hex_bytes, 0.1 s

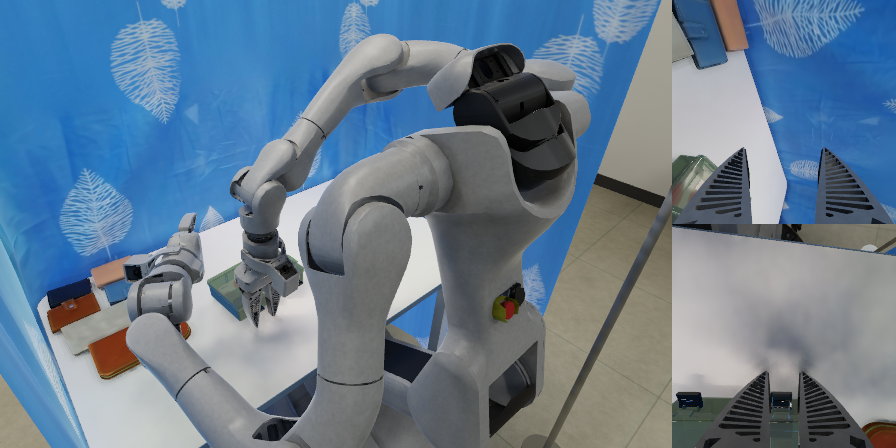R -163 727 701, -9 99 8, -69 0 -72, 38. L -319 589 806, -14 32 94, -4 -95 32, 94. Camera 756, 0 56 83, 100 0 0

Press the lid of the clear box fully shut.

83E7FE8078026BA807AA775674B7E18247F2805354
